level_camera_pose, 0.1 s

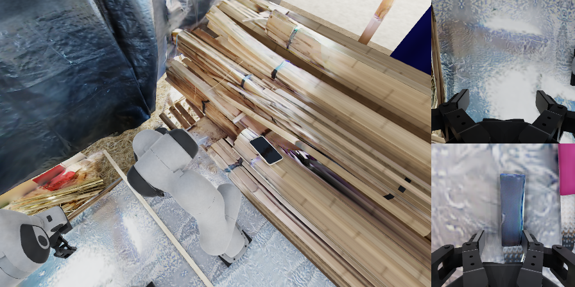R -256 1134 537, 0 100 1, -72 1 -69, 48. L -540 841 89, 0 100 1, 67 1 -74, 85. Camera 1156, 0 86 51, 100 0 0
R436783384500600501428501431048 L365710272500600501567501426085

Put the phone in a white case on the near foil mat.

R437770384501600501427501431048
